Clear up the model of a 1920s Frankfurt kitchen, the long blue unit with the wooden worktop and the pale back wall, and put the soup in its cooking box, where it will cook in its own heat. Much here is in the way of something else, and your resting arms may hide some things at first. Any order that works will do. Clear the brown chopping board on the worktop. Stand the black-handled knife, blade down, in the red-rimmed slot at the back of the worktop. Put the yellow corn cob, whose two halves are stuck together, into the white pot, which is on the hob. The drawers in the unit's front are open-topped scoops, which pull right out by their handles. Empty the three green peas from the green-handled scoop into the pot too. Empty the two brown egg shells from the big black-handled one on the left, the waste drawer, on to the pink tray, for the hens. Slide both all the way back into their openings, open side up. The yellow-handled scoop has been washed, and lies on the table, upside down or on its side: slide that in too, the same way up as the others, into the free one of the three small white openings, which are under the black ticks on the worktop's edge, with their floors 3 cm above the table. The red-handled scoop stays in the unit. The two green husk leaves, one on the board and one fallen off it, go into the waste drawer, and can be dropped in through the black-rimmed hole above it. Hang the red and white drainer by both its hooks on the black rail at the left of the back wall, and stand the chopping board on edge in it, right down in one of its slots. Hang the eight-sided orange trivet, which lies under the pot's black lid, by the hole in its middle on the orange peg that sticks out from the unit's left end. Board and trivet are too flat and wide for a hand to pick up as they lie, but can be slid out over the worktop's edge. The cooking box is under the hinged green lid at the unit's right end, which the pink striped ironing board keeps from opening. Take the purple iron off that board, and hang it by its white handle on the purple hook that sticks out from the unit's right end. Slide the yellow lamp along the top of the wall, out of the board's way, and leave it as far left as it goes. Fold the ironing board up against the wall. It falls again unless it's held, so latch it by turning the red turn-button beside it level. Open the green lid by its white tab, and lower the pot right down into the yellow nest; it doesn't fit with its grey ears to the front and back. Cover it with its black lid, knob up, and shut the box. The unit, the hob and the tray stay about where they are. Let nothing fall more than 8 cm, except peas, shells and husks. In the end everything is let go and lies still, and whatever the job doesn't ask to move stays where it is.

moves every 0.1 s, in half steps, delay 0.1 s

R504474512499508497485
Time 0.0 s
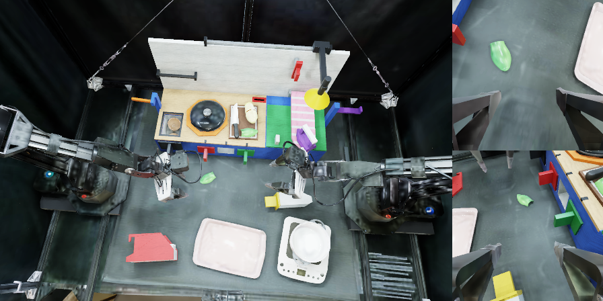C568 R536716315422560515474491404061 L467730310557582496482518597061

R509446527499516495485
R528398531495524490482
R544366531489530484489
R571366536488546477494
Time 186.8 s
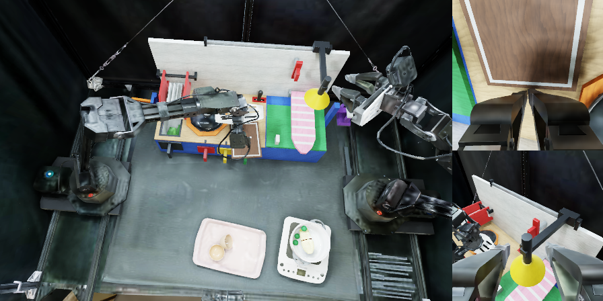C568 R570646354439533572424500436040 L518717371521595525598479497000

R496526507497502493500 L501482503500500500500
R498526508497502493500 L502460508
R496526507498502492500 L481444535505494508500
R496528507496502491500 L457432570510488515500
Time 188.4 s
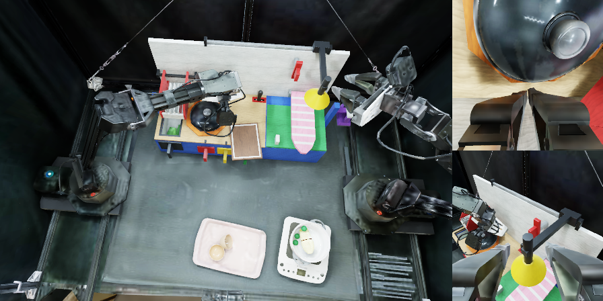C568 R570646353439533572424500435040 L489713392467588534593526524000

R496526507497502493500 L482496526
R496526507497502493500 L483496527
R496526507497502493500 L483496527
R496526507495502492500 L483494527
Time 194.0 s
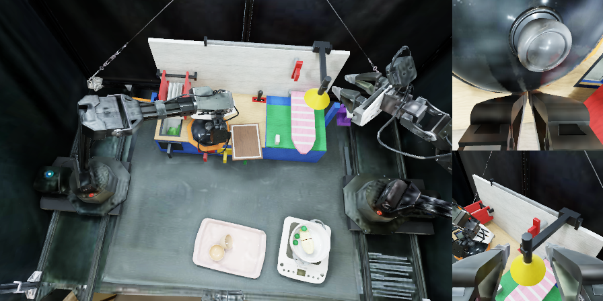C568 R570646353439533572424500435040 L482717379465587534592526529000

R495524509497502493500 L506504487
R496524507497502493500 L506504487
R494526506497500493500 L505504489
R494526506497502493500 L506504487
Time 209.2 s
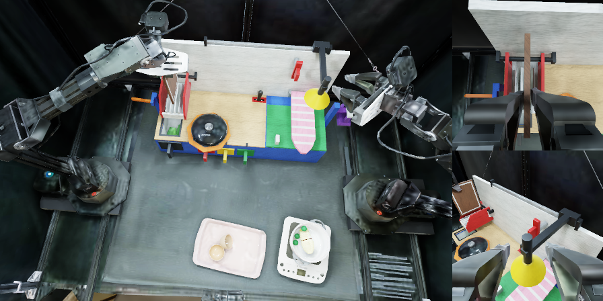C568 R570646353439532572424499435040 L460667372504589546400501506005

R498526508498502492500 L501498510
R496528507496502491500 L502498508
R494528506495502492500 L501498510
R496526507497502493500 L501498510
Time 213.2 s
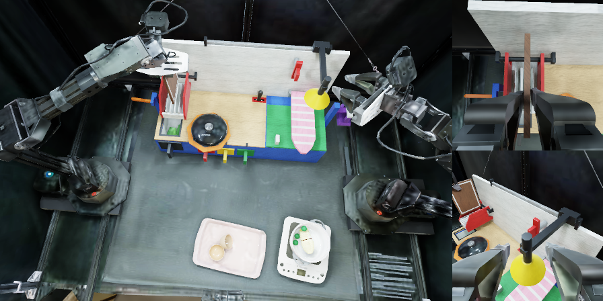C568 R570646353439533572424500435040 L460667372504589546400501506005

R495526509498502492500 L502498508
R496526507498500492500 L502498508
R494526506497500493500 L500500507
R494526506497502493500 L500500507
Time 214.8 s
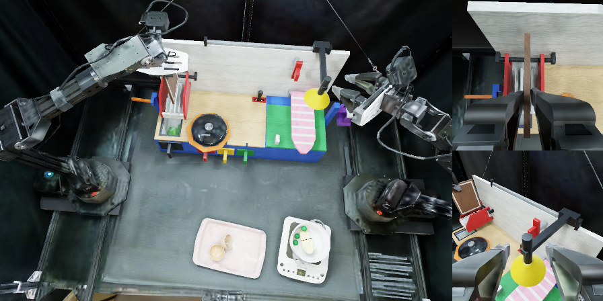C568 R570646353439533572424500435040 L460667372504588546400501506005

R496526507495502492500 L500498507
R494526506497500493500 L500498507
R494526506497500493500 L500498507
R494526506497500493500 L500500507
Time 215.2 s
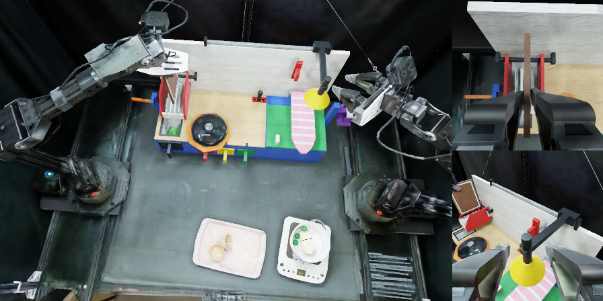C568 R570646353439533572424500435040 L460667372504588546400501506005

R498526508496502491500 L500500507
R498526508498502492500 L499498506
R497526510498502492500 L499498506
R497524510497502493500 L500498507
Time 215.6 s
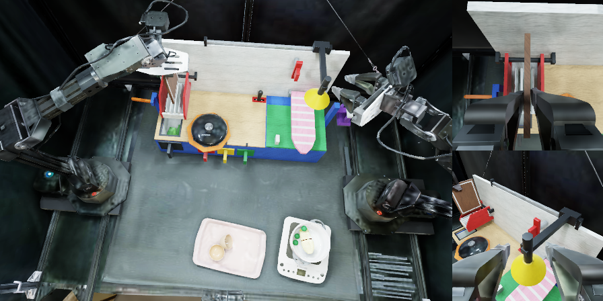C568 R570646353439533572424499435040 L460667372504588546400501506005

R495524509497502493500 L500500507
R497526510498502492500 L499502506
R497526510498502492500 L497506505
R495526509498502492500 L493514508502502504495
R495526509497502493500 L490518505
R495526509497502493500 L487520506501502505495
R496526507497502493500 L485520505
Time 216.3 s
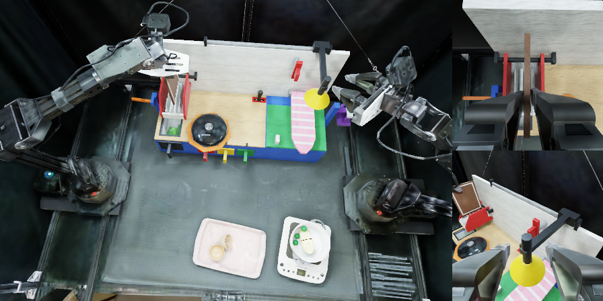C568 R570646354439533572424500435040 L460669373504588547400500507005

R496524507497502493500 L485516505
R496528507495502492500 L488512504502500504495
R496528507495500492500 L491508504
R494526506495500492500 L491502504
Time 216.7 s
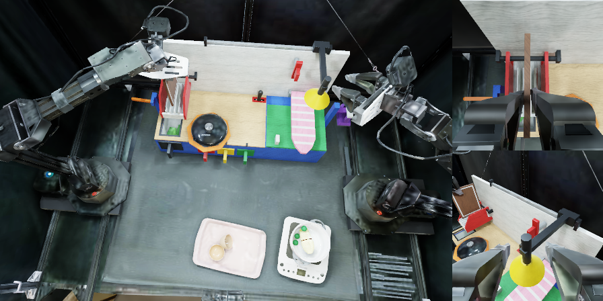C568 R570646353439533572424500435040 L459672373502589546400499507005

R495524509497502493500 L493500503
R498524508497502493500 L493500503
R498524508498502492500 L493502503
R497524510498502492500 L493500503
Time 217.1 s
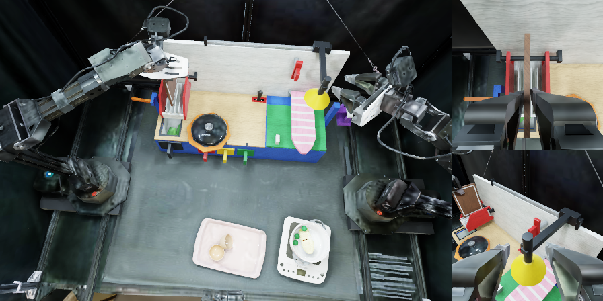C568 R570646353439533572424500435040 L459672373502589547400498507005

R498524508497502493500 L495500501
R496524507497502493500 L493500503
R498524508497502493500 L495500501
R497524510498502492500 L493498503
R495524509497502493500 L495500501
R498524508497502493500 L493500503
R495524509498502492500 L495500501
R495524509498502492500 L493506503
R495524509497502493500 L493510503
R496524507497502493500 L495518501
R496526507497502493500 L496518502
R494526506497502493500 L496526502
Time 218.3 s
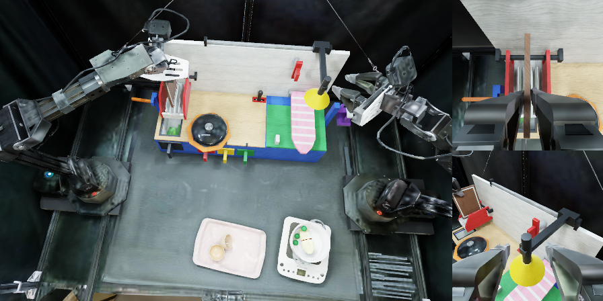C568 R570646354439533572424500436040 L459674373502589546400498507005

R494526506497500493500 L496528502
R494526506495500492500 L495532501
R494524506497500493500 L495536501
R496526507497502493500 L495534501
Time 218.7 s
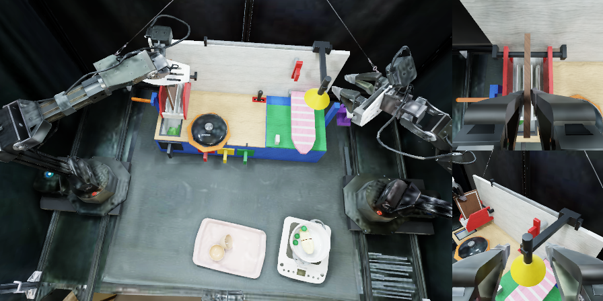C568 R570646353439533572424500435040 L459680373502589547400498507005

R497526510497502493500 L496530502
R496526507497502493500 L496518502
R498524508497502493500 L496506502
R496526507498502492500 L495502501
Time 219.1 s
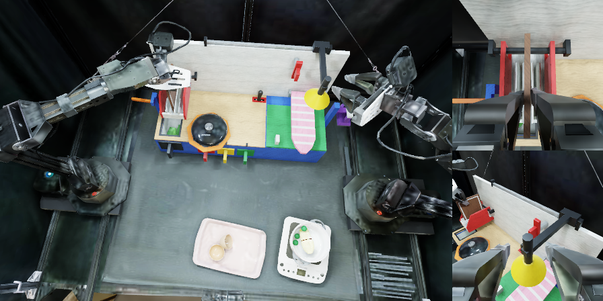C568 R570646353439532572424500435040 L459684373502588547400498507005

R498528508496502491500 L495500501
R496526507497502493500 L495500501
R496526507497502493500 L495500501
R496526507498500492500 L495500501
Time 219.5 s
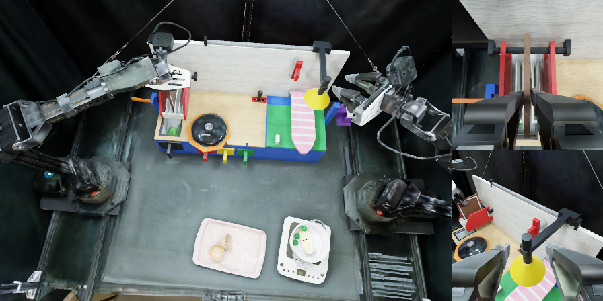C568 R570646354439533572424500436040 L459684373502588547400498507005

R494528506495500492500 L495500501
R496528507495502492500 L495500501
R497526510497502493500 L496498502
R497526510498502492500
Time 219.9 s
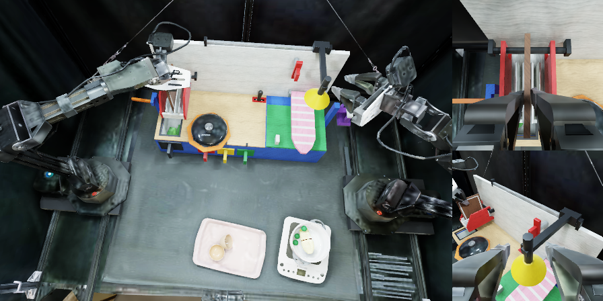C568 R570646353438533572424500435040 L459684373502588547400498507005

R497526510498502492500
R497526510498502492500
R491534515494504494500 L497500501500500500519
R486544522493504496500 L497500501500500500519
R477546533494504494500 L498482492500500500514
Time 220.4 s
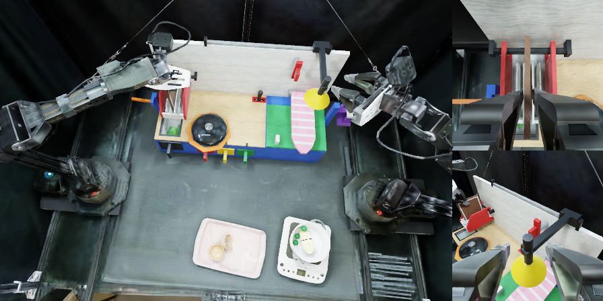C568 R569646354438532572424499435040 L459684373502588547400498507015

R473548540494504494500 L501464482
R472546539494504494500 L514444462503504499500
R474542536497502493500 L527428444507508497500
R484536523497502493460 L555440409513516498500
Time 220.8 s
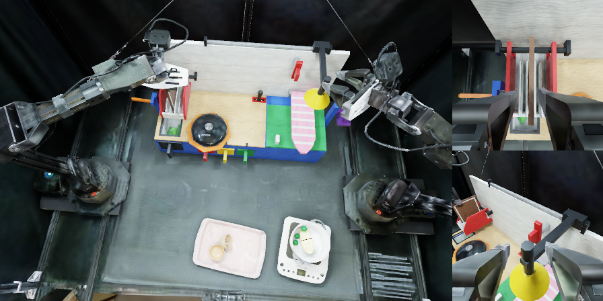C568 R565649359439533572423498436040 L458678370501588548400497507023

R493530515497502493460 L572454385517522499500
R498530511495502492475 L585492369519528500500
R499530509495502492486 L586520367520530498500
R499530509495502492486 L578548367519532500500
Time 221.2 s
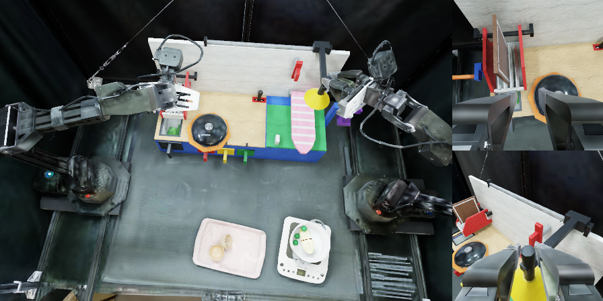C568 R564650360439533572423498436015 L470673351509583556402499518023

R499530509495502492486 L572562363521532501500
R499528509497502493490 L563576370520532498500
R499528509497502493490 L561586373519532495500
R499530509495502492490 L550588395514530497500
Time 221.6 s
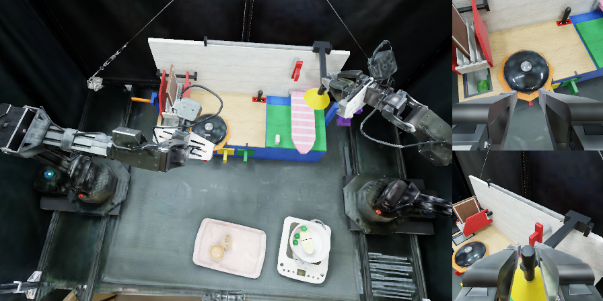C568 R564650360438533572424498435015 L481683328522576562406499535023

R501530510495504492490 L542586411513526498500
R499528509497502493490 L527566439510518499500
R499530509495502492490 L516546458507514500500
R499530509495502492490 L506526478504508500500
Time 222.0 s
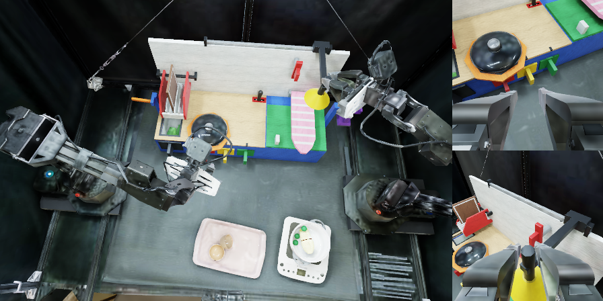C568 R564650360438533572424498435015 L488696315533571562412500547023

R499528509497504493490 L500514488
R499528509497504493490 L500510493
R499528509495502492490 L499508495
R499530509495502492490 L499508495
